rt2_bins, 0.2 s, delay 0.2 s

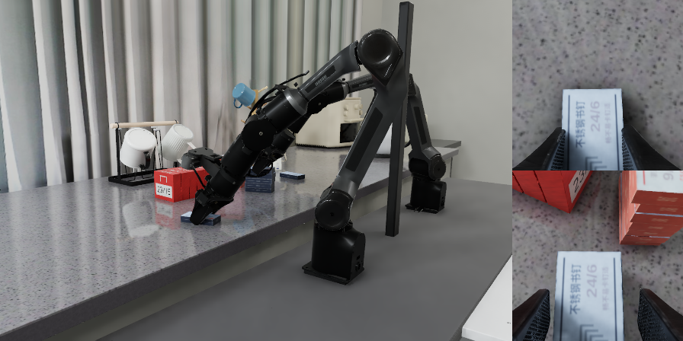R 336 80 69, 56 20 -80, 34 -94 1, 51. L 262 385 14, 58 16 -80, 27 -96 0, 35. Camera -344 999 261, 59 -79 -17, -80 -60 1

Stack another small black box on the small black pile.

0 127 126 144 128 126 126 122 130 123 142 126 130 126 195
